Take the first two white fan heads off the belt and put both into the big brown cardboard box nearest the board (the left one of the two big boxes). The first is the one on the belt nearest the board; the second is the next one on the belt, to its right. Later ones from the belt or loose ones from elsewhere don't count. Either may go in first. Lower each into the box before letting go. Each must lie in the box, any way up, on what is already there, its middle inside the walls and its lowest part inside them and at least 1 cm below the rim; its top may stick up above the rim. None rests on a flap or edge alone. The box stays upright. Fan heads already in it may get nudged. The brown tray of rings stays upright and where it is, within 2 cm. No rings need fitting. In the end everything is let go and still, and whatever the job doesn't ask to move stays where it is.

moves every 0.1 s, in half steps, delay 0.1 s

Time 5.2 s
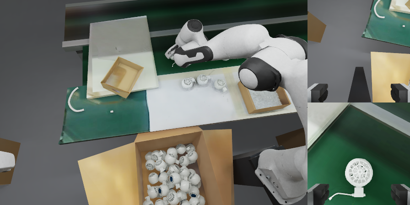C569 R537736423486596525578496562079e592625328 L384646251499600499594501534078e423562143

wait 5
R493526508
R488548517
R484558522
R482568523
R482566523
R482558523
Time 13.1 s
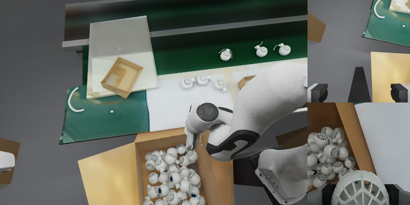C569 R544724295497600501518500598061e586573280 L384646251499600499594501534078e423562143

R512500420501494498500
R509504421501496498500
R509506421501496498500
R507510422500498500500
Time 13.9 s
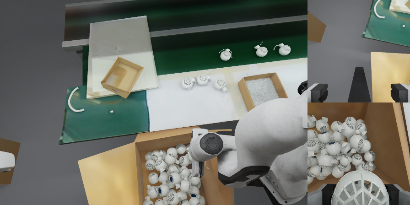C569 R547727268500600499506501600061e581574267 L384646251499600499594501534078e423562143

R500528473502506501500
R497528482502508501500
R495528490502508501500
R492526491501508503500
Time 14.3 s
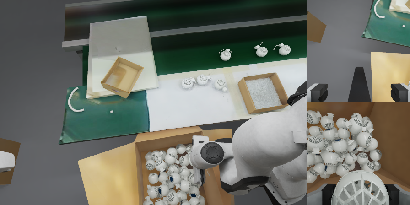C569 R549730264501600499505501600061e578577264 L384646251499600499594501534078e423562143

R490526492503508503500
R488526492503510503500
R488528492504510501500
R487526494504508501500
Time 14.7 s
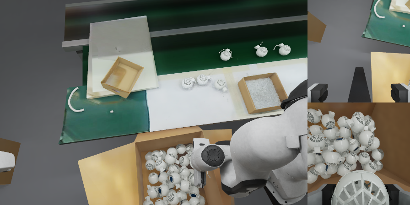C569 R549732262501600499506501600061e576578262 L384646251499600499594501534078e423562143

R488522498504508501500
R486518504503508503500
R487514508503510503500
R486512510503510503500
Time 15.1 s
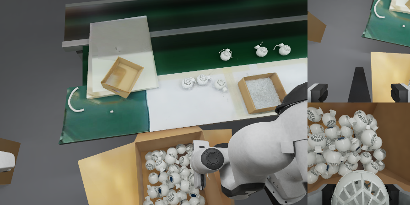C569 R549733260501600499505501600061e574580261 L384646251499600499594501534078e423562143

R486510510502508501500
R486510510502508501500
R489510509502506501500
R494508506
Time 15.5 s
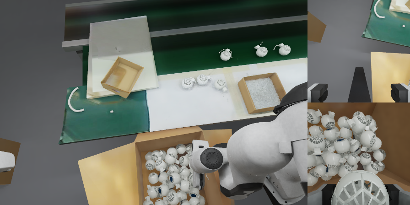C569 R548734261500600499508501600061e574580261 L384646251499600499594501534078e423562143

R498506506
hold
hold
hold
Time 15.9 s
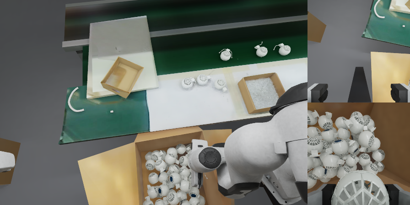C569 R547735262501600500509500600061e573581261 L384646251499600499594501534078e423562143

hold
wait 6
R498526508
R493554515
R492572518
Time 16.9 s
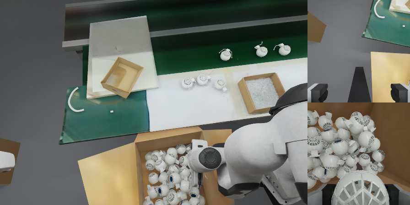C569 R547736262500600500509500600061e570585261 L384646251499600499594501534078e423562143

R490596518
R490612518
R489612515
R489616513
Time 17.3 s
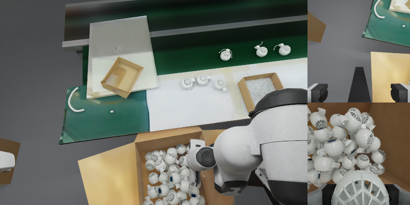C569 R547747264500600501510499599061e564593262 L384646251499600499594501534078e423562143

R490618511
R490612511
R491608508
R492600506
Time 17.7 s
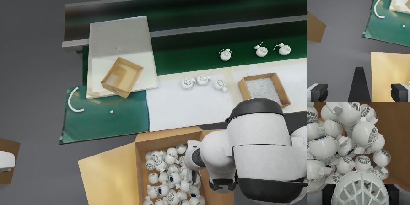C569 R546761265501600501510499599061e557607262 L384646251499600499594501534078e423562143

R492588506
R492576504
R492560504
R492550504
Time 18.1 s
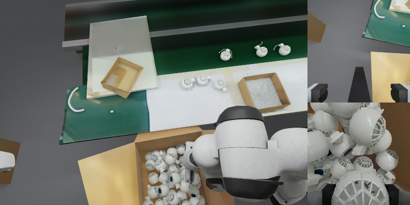C569 R546771265501600501510499599061e554618263 L384646251499600499594501534078e423562143

R492542504
R493536502
R493534502
R495532503
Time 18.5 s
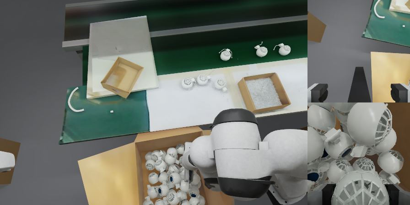C569 R546775265501600501510499599061e553622263 L384646251499600499594501534078e423562143

R495532503
R495530503
R496524501
R497518501
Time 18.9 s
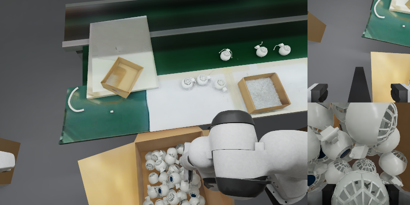C569 R546778265501600501510499600061e553625263 L384646251499600499594501534078e423562143

R497514501
R497510501
R496510501
R496510501
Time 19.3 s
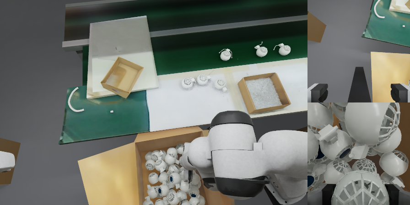C569 R546778266501600501510499600061e552626263 L384646251499600499594501534078e423562143

R497508501
R498508499
R499504496
R499502496
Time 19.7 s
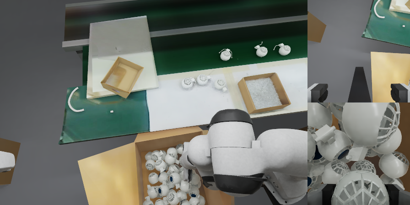C569 R545779266500600500509500600061e552627264 L384646251499600499594501534078e423562143

R499500496
hold
hold
hold
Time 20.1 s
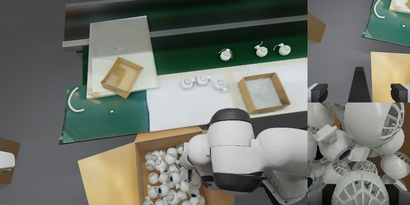C569 R545780266500600499509501600061e552627265 L384646251499600499594501534078e423562143

hold
R500498500502500501518
R500498500502500501518
R502498501502500501514
hold
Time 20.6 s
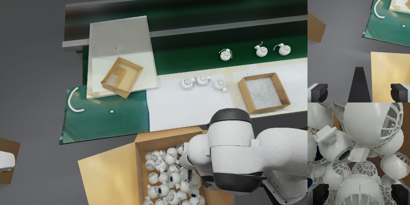C569 R545780266500600500509500600079e552627265 L384646251499600499594501534078e423562143

hold
hold
hold
hold
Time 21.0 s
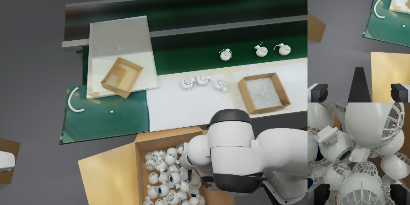C569 R545780265500600500509500600077e552627264 L384646251499600499594501534078e423562143

R503462503
R501426504
R501384504
R501350504
